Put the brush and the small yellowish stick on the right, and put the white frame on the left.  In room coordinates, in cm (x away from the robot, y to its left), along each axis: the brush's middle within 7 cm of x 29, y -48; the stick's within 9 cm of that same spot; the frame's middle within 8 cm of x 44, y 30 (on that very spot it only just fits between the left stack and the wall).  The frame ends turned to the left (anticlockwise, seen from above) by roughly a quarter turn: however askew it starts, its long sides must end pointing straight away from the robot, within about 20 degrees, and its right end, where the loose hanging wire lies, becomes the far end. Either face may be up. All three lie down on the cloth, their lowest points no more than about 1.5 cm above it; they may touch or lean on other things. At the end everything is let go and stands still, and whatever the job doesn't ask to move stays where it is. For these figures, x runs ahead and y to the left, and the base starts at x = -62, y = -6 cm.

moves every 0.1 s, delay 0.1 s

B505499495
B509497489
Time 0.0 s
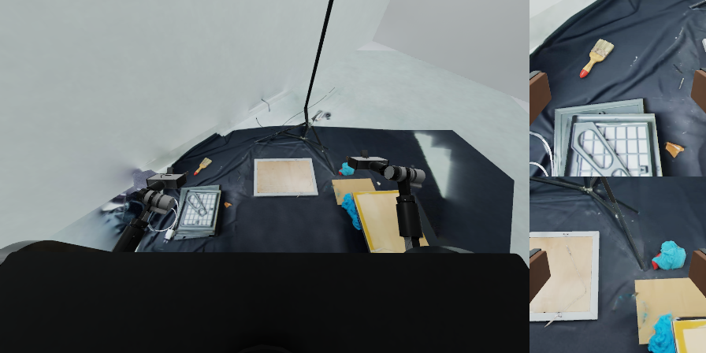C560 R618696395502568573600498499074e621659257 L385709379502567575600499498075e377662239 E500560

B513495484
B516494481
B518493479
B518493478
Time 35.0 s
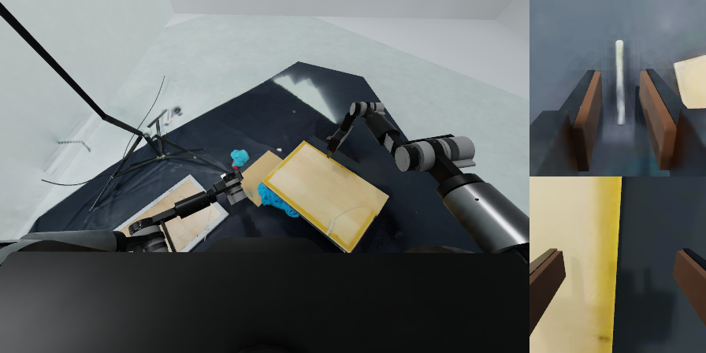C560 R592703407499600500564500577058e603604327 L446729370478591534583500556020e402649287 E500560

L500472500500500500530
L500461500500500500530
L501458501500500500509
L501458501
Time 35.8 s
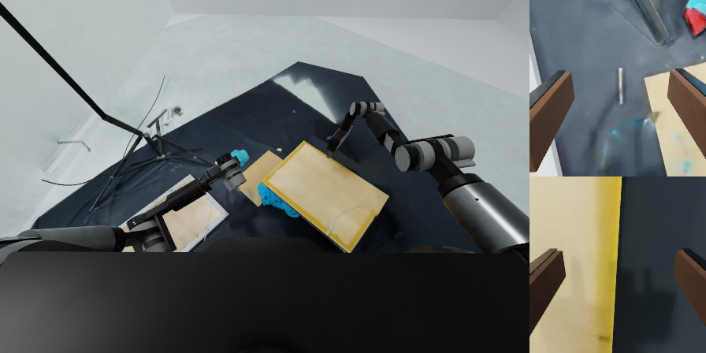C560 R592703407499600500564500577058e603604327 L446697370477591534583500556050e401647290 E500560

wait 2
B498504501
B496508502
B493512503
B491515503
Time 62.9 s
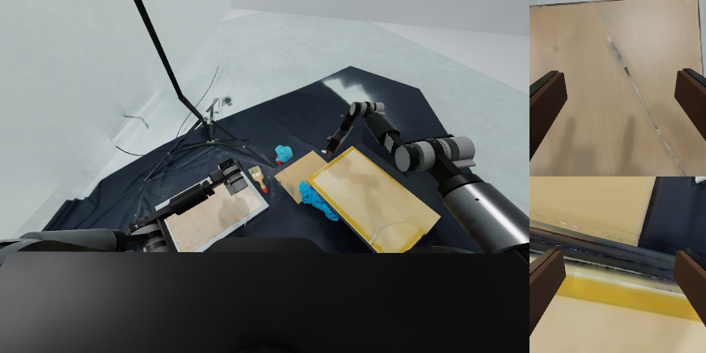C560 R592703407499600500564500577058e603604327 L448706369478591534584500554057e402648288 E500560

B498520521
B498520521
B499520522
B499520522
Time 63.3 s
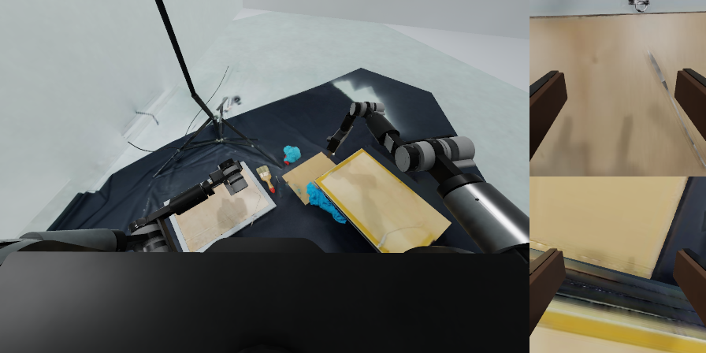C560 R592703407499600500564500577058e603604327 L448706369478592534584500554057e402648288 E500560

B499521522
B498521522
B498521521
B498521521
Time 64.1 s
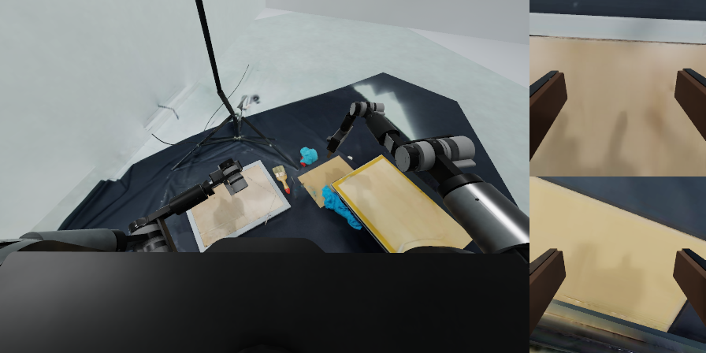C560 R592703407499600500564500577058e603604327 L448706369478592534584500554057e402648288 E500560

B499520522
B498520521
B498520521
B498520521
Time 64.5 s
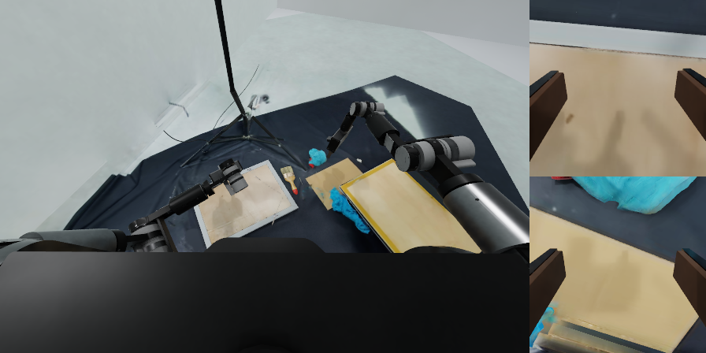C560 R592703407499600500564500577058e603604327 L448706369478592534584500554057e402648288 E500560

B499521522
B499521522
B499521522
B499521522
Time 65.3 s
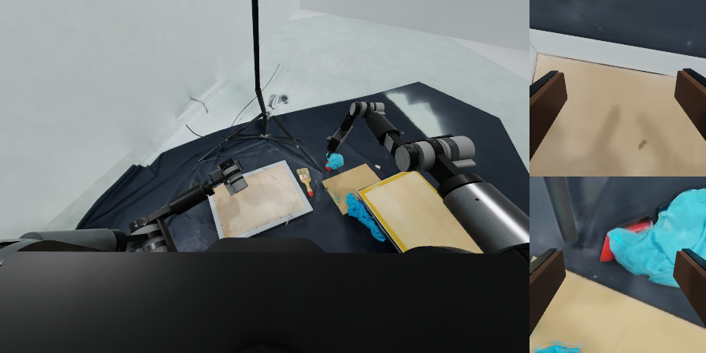C560 R592703407499600500564500577058e603604327 L448706369478592534584500554057e402648288 E500560

B499520521
B499520522
B499515516
B500511511
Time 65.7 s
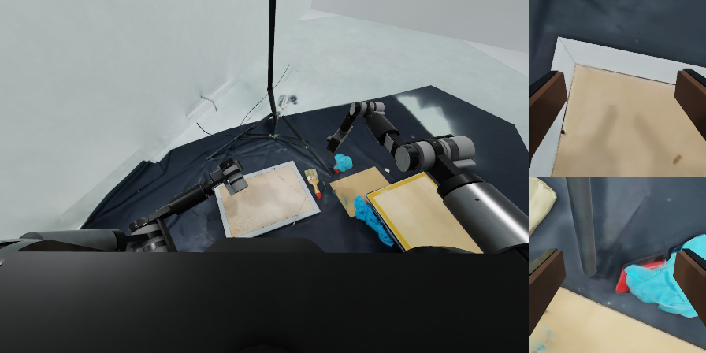C560 R592703407499600500564500577058e604604327 L448706369478592534584500554057e403648288 E500560

B500506506
hold
hold
hold
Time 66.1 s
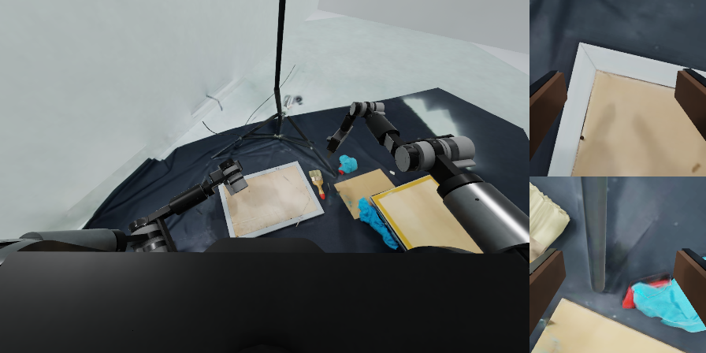C560 R592703407499600500564500577058e603604327 L448706369478592534584500554057e402648288 E500560

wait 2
L499503500499499499500e497500501
L496512501497495496500e493497507
L492521503494491493500e487494513
L487526503491487491500e483490519
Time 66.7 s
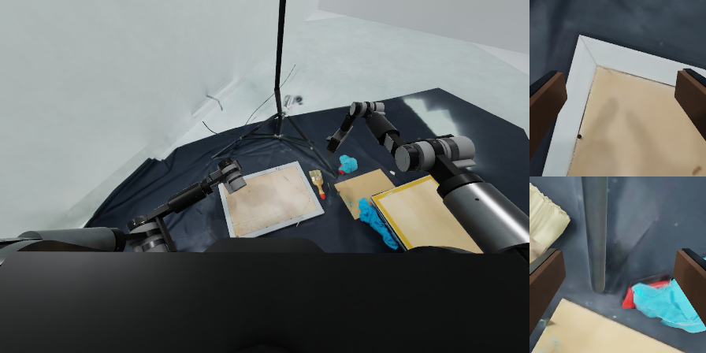C560 R592703407499600500564500577058e603604327 L447710369480594529581499559057e400647290 E500560

L484527503490483490500e480487522
L482524504489480489500e478485523
L482517505490479489500e479485522
L484511506492480491500e481486518
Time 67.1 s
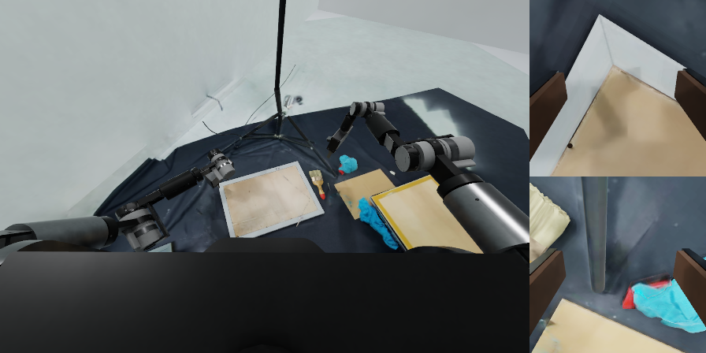C560 R592703407499600500564500577058e603604327 L440721370494600507558498581057e391641299 E500560

L487507506493484493500e486488515
L492503505496490495500e491493509
L497500502499496498500e496498503
hold
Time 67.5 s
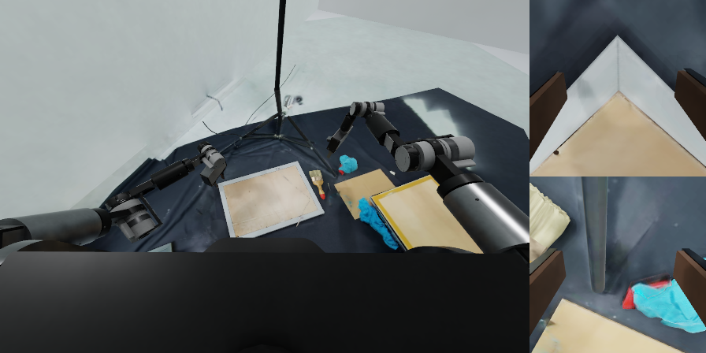C560 R592703407499600500564500577058e603604327 L436723372500600500544500590057e386637304 E500560

hold
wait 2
R500501500500499499500e500505498
R499500500501498499500e500510495
R499500499502496497500e500515492
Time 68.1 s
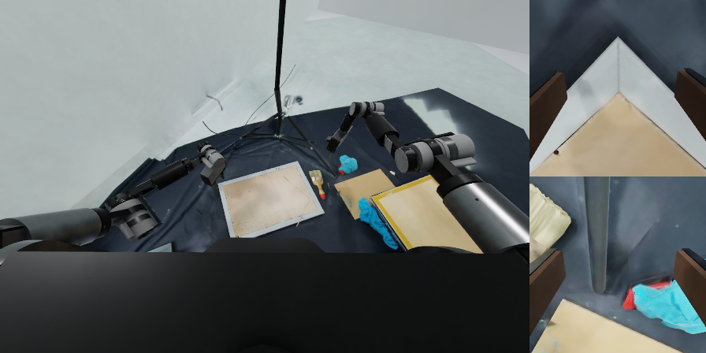C560 R592703408501600501563499578058e603606326 L436723372501600500544500590057e386637304 E500560

R494500496501494498500e499521489
R493498494502492497500e500525486
R493496492503491495500e500532481
R492496488503491496500e500532479
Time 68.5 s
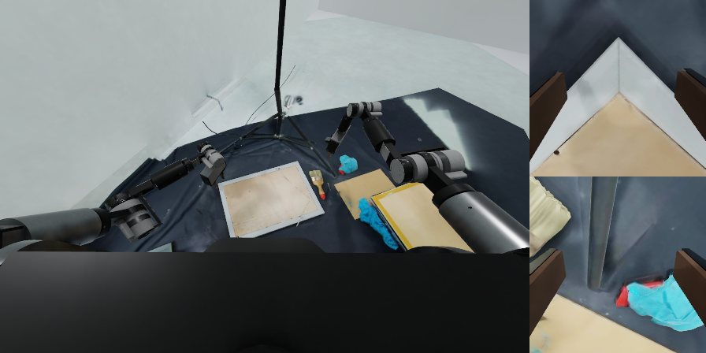C560 R590702405505600504555494583058e603616320 L436723372501600500544500590057e386637304 E500560

R491494485503491496500e500533477
R490494481503492495500e500532476
R490492478503492495500e500530475
R490491477503492496500e500528475
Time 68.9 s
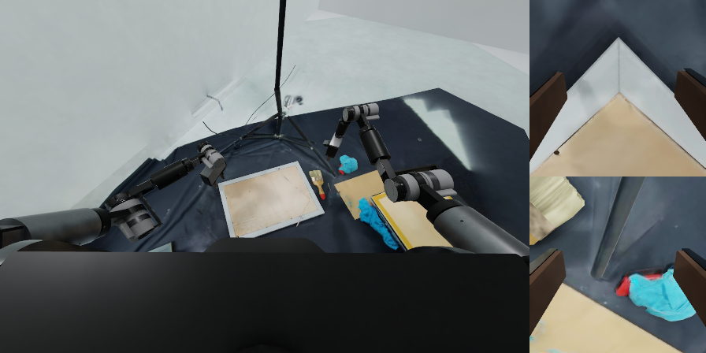C560 R588699400511599509546487588058e603627312 L436723372501600500544500590057e386637304 E500560

R491492478503494497500e500524477
R492493479502495497500e500520480
R492495482501495498500e500515484
R492497488501497499500e500510490
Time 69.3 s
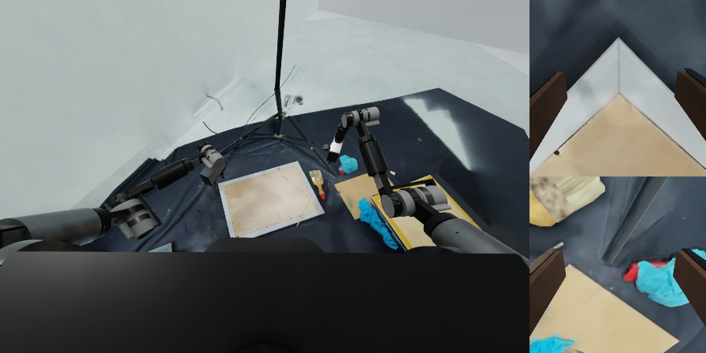C560 R587695392515598513540482590058e603635304 L436723372501600500544500590057e386637304 E500560

R494499493e500505495
R495499495
R494500496
R494500496
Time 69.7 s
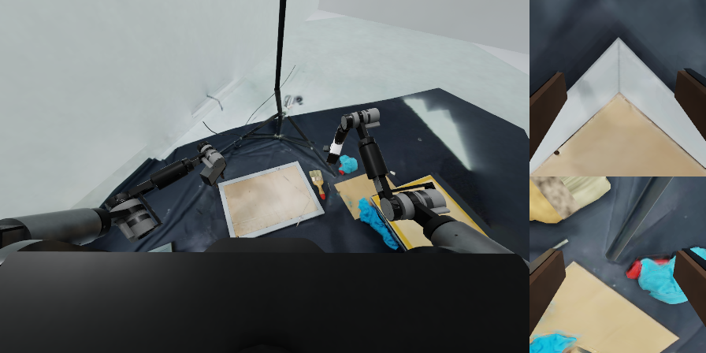C560 R586694391515598514539481590058e603637302 L436723372501600500544500590057e386637304 E500560

R494500496
R494500496
R497500498
R498500499
hold
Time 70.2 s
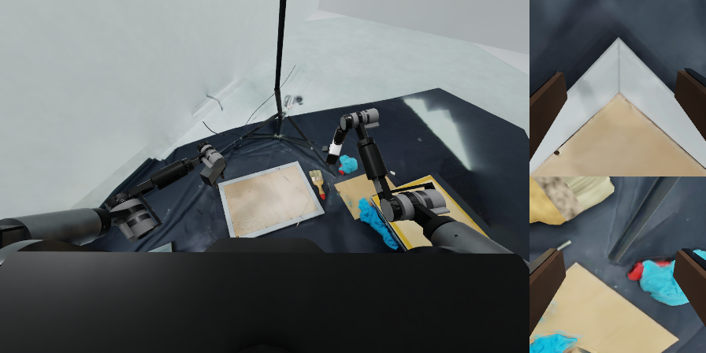C560 R585694390515598514538481591058e603638302 L436723372501600500544500590057e386637304 E500560

hold
R497506492499499501500e499506493
R490521473498499503500e496519477
R483538449497499505500e492532456
R482547429495500507500e489539437
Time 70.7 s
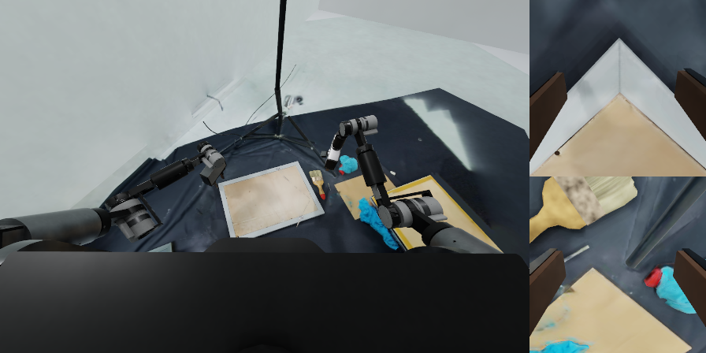C560 R582700381512598512537484591058e602643294 L436723372501600500544500590057e386637304 E500560

R485548415493501507500e486539425
R491542412493503506500e487532422
R497533417494504505500e489523425
R501523433495504504500e491514439
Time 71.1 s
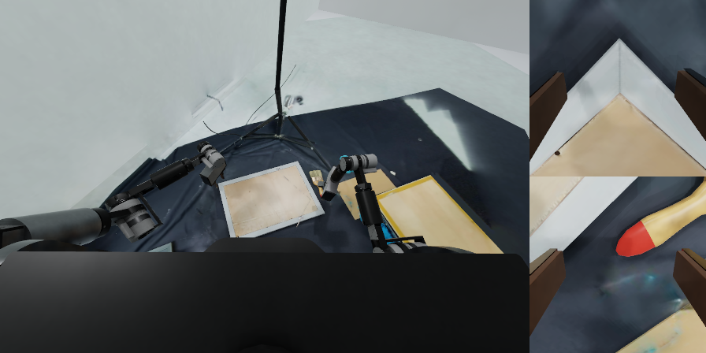C560 R577720342502600503542497591058e596657263 L436723372501600500544500590057e386637304 E500560

R501514458497503502500e494507461
R501506484e498503485
R500501497
hold
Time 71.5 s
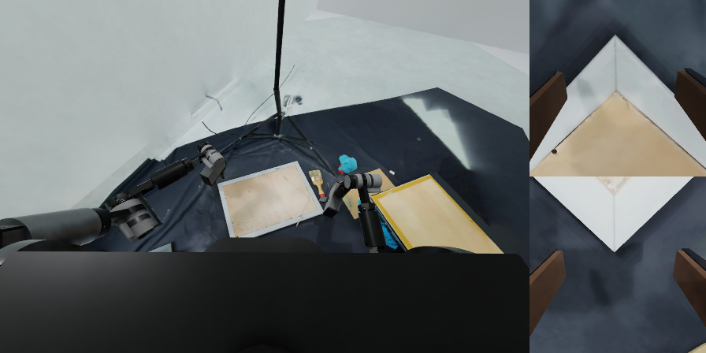C560 R577723332500600500544500590058e594660250 L436723372501600500544500590057e386637304 E500560

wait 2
R500501500 L500502500
R499502500 L499503500
R499503500 L499502500
R499503500 L499502501
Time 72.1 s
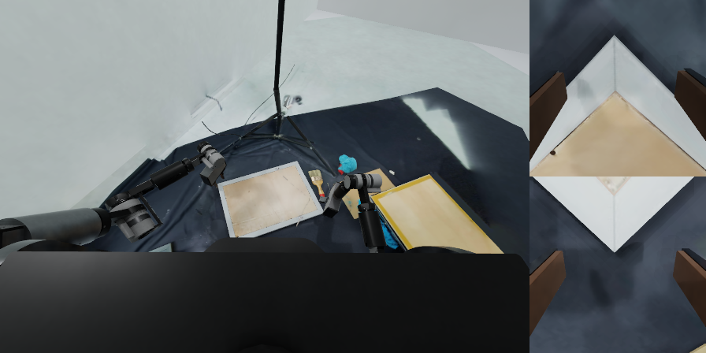C560 R577724332500600500544500590058e594660250 L436724372501600500544500590057e386637304 E500560

R499502500 L499503501
R499502500 L499503500
R499503500 L499503500
R499502500 L499502500
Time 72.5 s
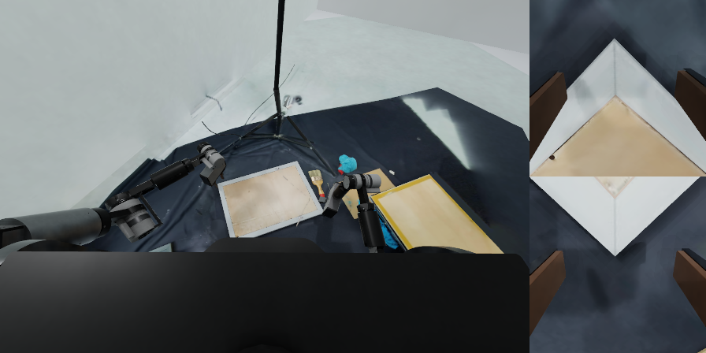C560 R577724332500600500544500590058e594660250 L436724372501600500544500590057e386637304 E500560

R499502500 L499502500
R499502500 L499502500
R499502500 L498503500
R499503500 L498503500
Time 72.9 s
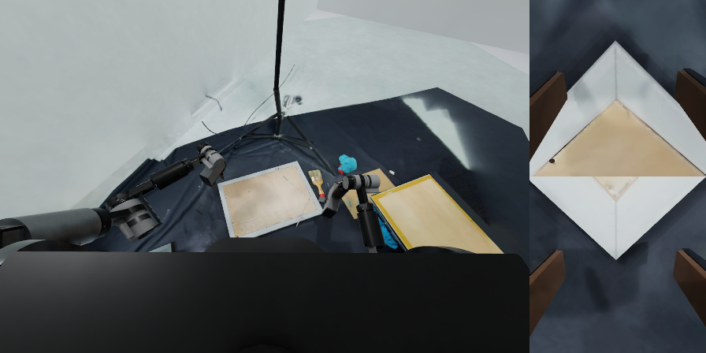C560 R576725332500600500544500590058e594660250 L435725372501600500544500590057e386637304 E500560

R499503500 L499503500
R499502500 L499503500
R498502500 L499503500
R499502500 L499502500
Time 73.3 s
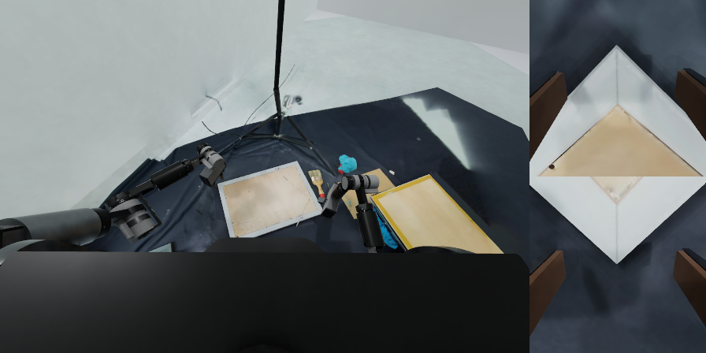C560 R576726332500600500544500590058e593660250 L435726372501600500544500590057e386637304 E500560

R499502500 L499502500
R499502500 L499503500
R499502500 L498503500
R499503501 L498503501
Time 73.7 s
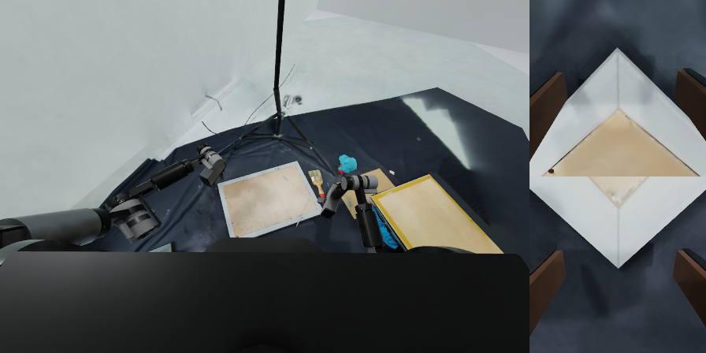C560 R575727332500600500544500590058e593660250 L435727372501600500544500590057e386637304 E500560

R499503501 L499503501
R499502500 L499502500
R499502500 L499502500
R499502500 L499502500
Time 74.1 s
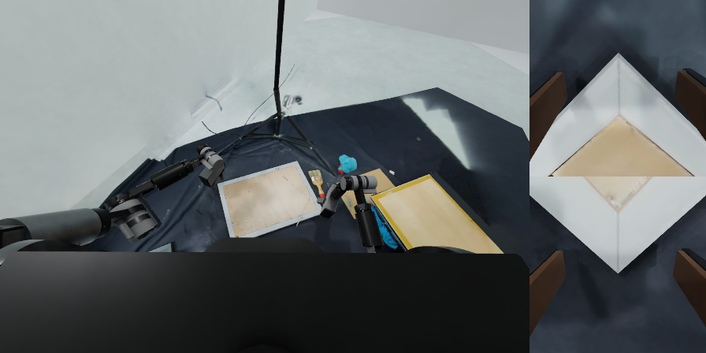C560 R575727332500600500544500590058e593660250 L434728372501600500544500590057e386637304 E500560

R499502500 L499502500
R500503500 L500503500
R500503500 L500504500
R500502500 L500503500
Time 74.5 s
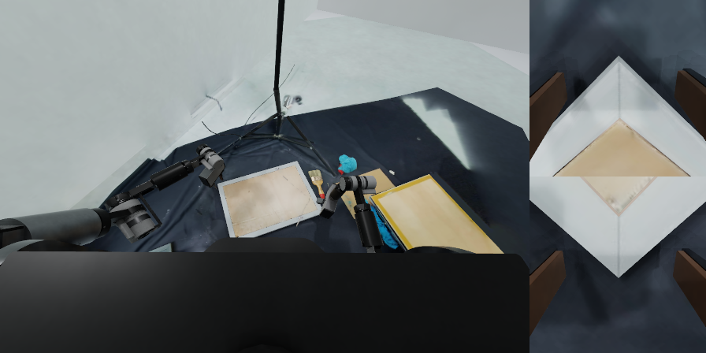C560 R575728332500600500544500590058e593660250 L434728372501600500544500590057e386637304 E500560

R500502500 L500502500
R500503500 L500503500
R500503500 L500503500
R500502499 L500502500
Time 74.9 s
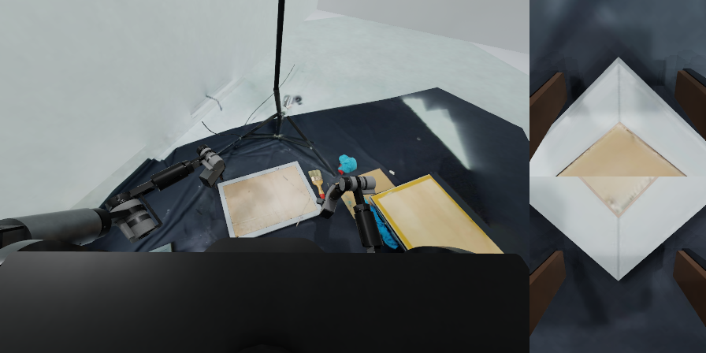C560 R575729332500600500544500590058e593660250 L434729372501600500544500590057e386637304 E500560

R500502499 L500503500
R500503500 L500503500
R500503500 L500503500
R500503500 L500503500
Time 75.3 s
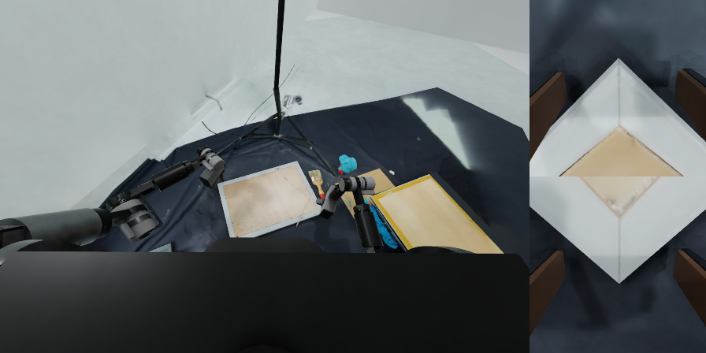C560 R575730332500600500544500590058e593660250 L434730372501600500544500590057e387637304 E500560

R500503500 L500502500
R500503500 L500503500
R500503500 L500503500
R500502500 L500502500
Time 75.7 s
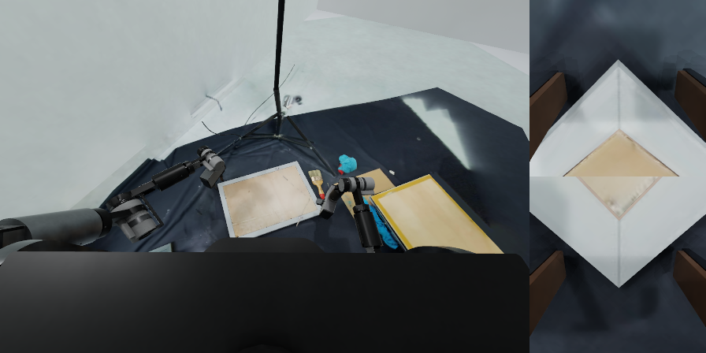C560 R575731332500600500544500590058e593660250 L434731372501600500544500590057e387637304 E500560

R500502500 L500503500
R500503500 L500503500
R500503500 L500503500
R500502499 L500503500
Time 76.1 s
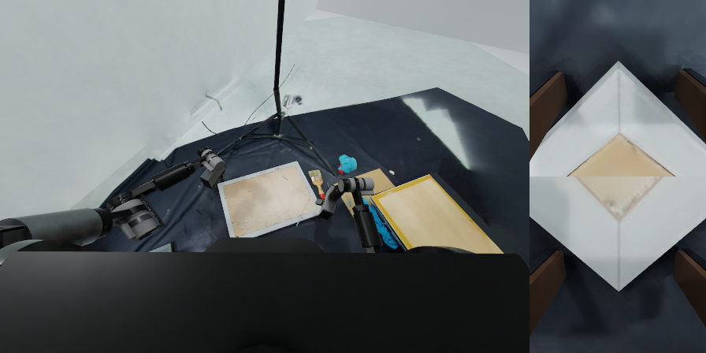C560 R575732332500600500544500590058e593660250 L434732372501600500544500590057e387637304 E500560

L499501500
hold
hold
hold
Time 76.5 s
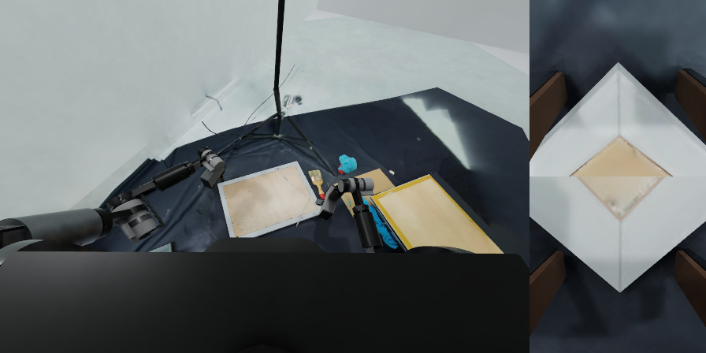C560 R575732332500600500544500590058e593660250 L434732372501600500544500590057e388637304 E500560

hold
R500501500500500500495 L500501500500500501495
R500501500500500500495 L500501500500500501495
R500500500500500500490 L501500500500500500490
R500500500500500500490 L500500500500500500490
R500501500500500500490 L500501500500500500490
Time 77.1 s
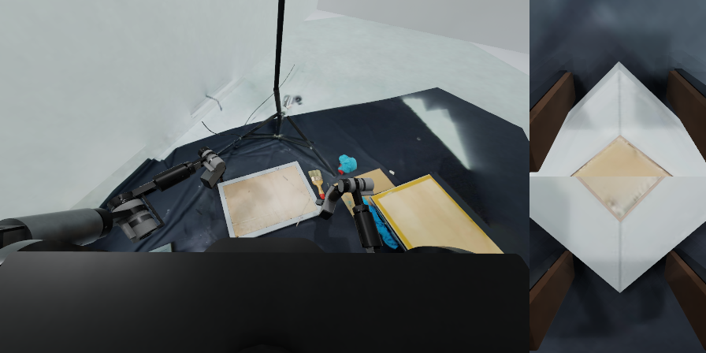C560 R575732332500600500544500590045e593660250 L434732372500600500544500590046e388637304 E500560

R500501500500500500490 L500501500500500500490
R500500500500500500490 L500500500500500500490
R500500500500500500490 L500500500500500500490
R500500500500500500490 L500501500500500500490
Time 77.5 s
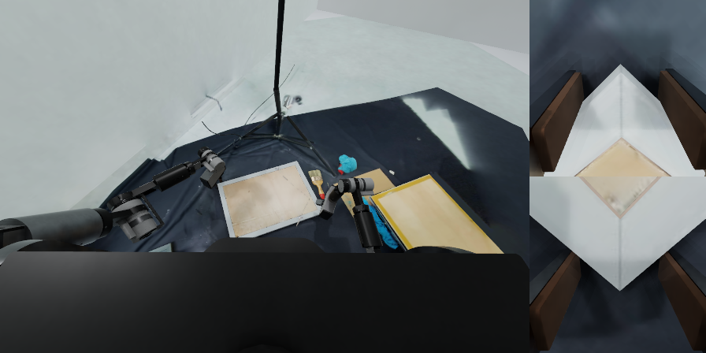C560 R575732332500600500544500590041e593660250 L433732372500600500544500590039e388637304 E500560

R500500500500500501495 L501501500500500500495
R499500501500500501490 L501500500500500500490
R499500501500499500495 L501500500500500500495
R499500500500499500495 L501500499500500500495
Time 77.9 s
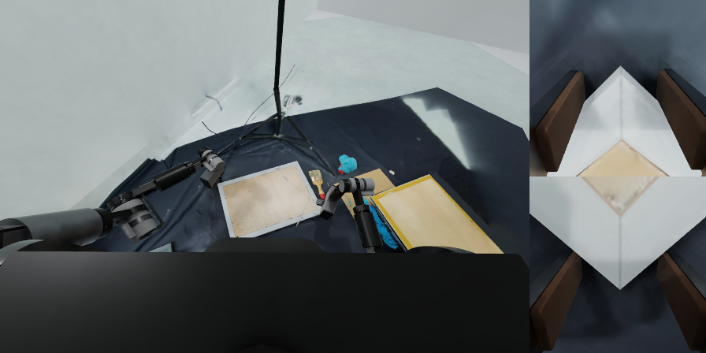C560 R575732332500600500544500590040e593660250 L433732372499600500544500590038e388637304 E500560

R499500500501500500495 L501500499500500499495
R499501500501500500505 L501501500500500499505
R499501500
hold
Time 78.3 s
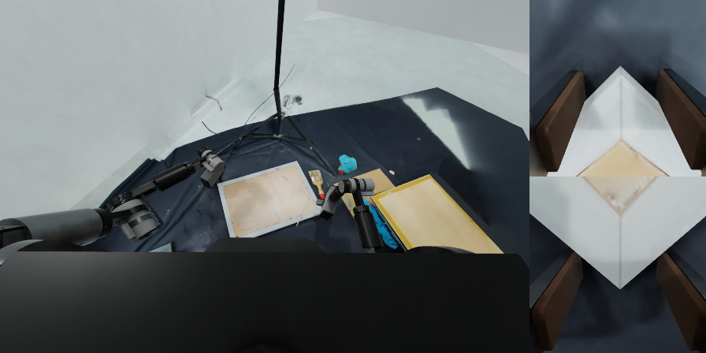C560 R575732332500600500544499590039e593660249 L433732372500600500544500590038e387638304 E500560

hold
R499498500 L501498500
R499496501 L501496500
R499492501 L501493500
R499489501 L501490500
R499486501 L501486500
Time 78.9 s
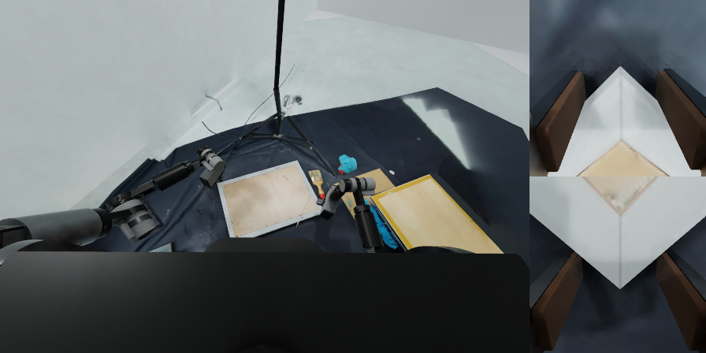C560 R575730332500600500544500590039e593660249 L433730372500600500544500590037e387637304 E500560

R499483501 L501483500
R499481501 L501482501
R499480501 L501481501
R499481501 L501481500
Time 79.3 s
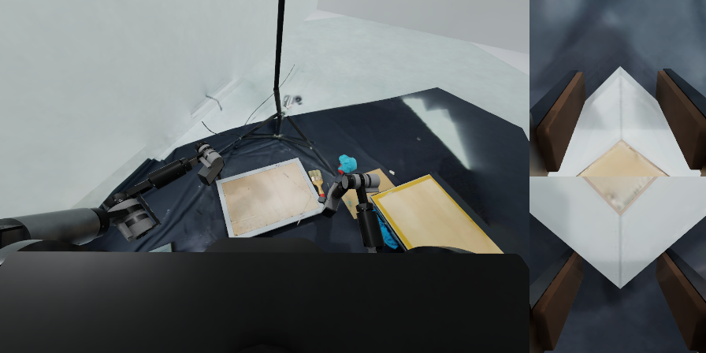C560 R575722332500600500545500590039e593660250 L433722372500600500544500590037e384637304 E500560

R499483501 L501483500
R499486502 L501487501
R499489502 L501489501
R498492501 L501493500
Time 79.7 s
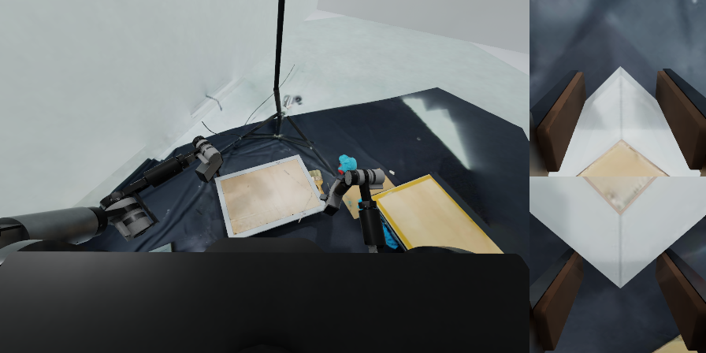C560 R575715332500600500545500590038e593660252 L433715372500600500544500590037e383636305 E500560

R498495501 L501496500
R499498501 L501498500
hold
hold
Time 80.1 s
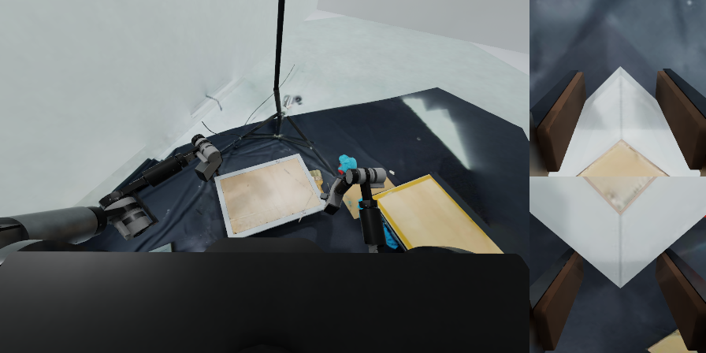C560 R575714332500600500545500590038e592660253 L433714372500600500544500590037e382636305 E500560

hold
B501501506
B501501512
B502501516
B502501519
B502500521
B502500522
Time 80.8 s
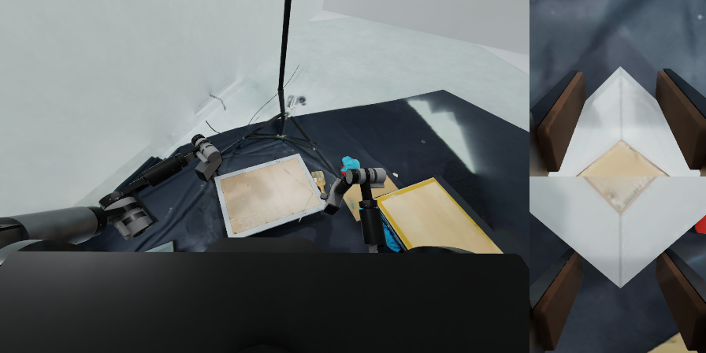C560 R575714332500600500545500590038e592660252 L433714372500600500544500590037e382636305 E500560

B502500522
B502500522
B503499522
B503499522
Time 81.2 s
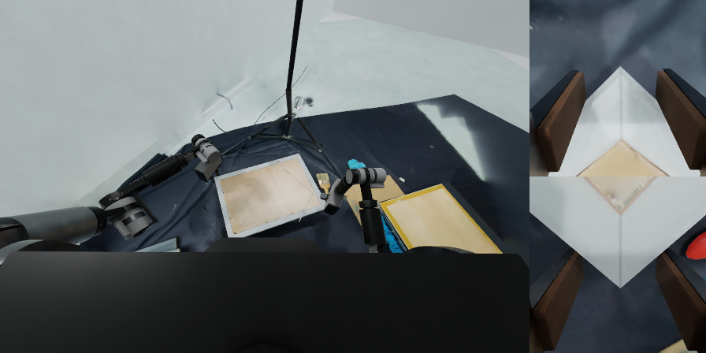C560 R575714332500600500545500590038e592660252 L433714372500600500544500590037e382636305 E500560

B503499522
B503499522
B502499522
B502499522
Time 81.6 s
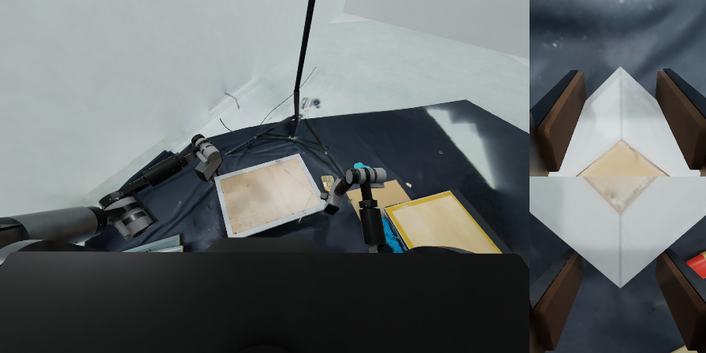C560 R575714332500600500545500590038e592660252 L433714372500600500544500590037e382636305 E500560

B502499522
B503498522
B503498522
B503498522
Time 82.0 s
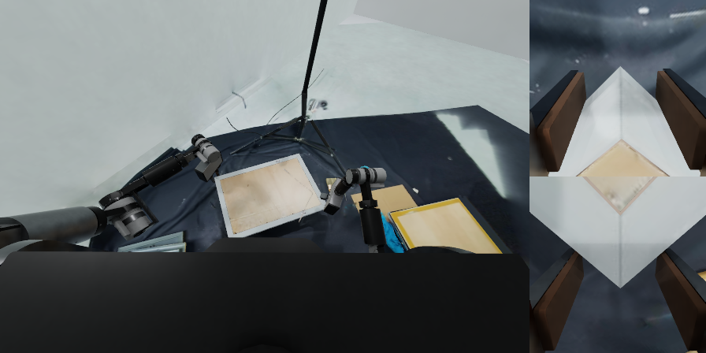C560 R575714332500600500545500590038e592660252 L433714372500600500544500590037e382636305 E500560

B503499522
B503499522
B502499522
B502498522
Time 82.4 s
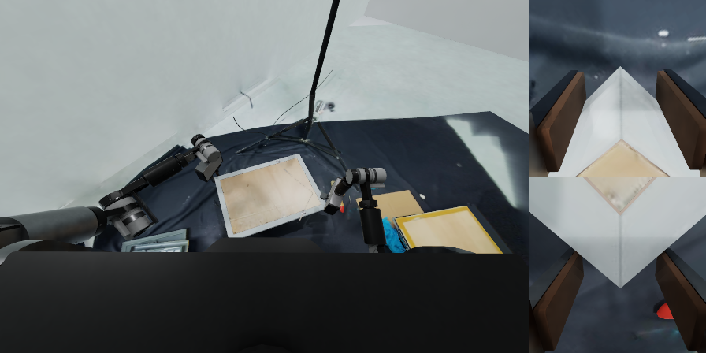C560 R575714332500600500545500590038e592660252 L433714372500600500544500590037e382636305 E500560

B502498522
B503498522
B503498522
B503499522
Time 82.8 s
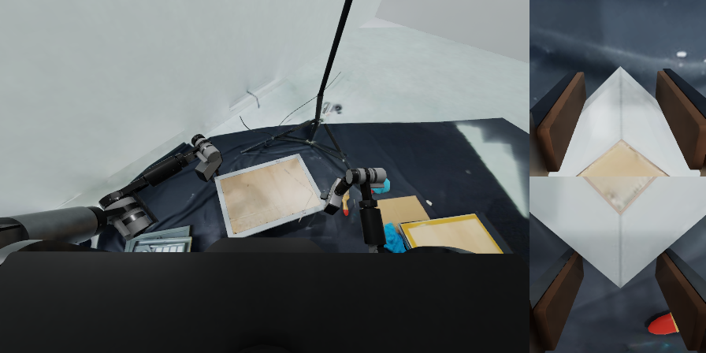C560 R575714332500600500545500590038e592660252 L433714372500600500544500590037e382636305 E500560

B503499522
B502499522
B502498522
B502498522
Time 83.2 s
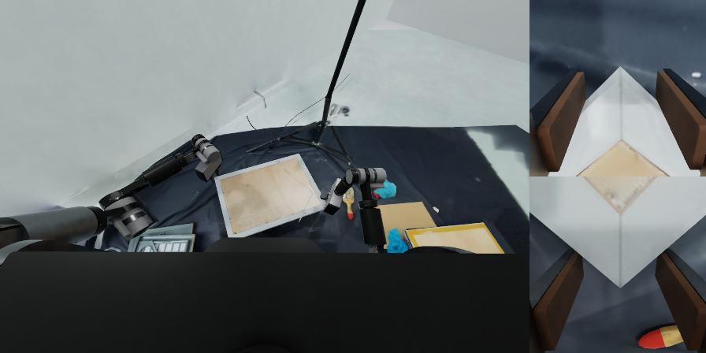C560 R575714332500600500545500590038e592660252 L433714372500600500544500590037e382636305 E500560

B503498522
B503498522
B503499522
B502499522
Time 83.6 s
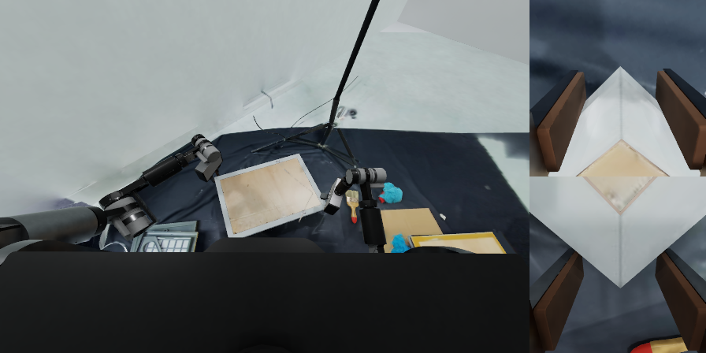C560 R575714332500600500545500590038e592660252 L433714372500600500544500590037e382636305 E500560

B502499522
B502498522
B503498522
B503498523
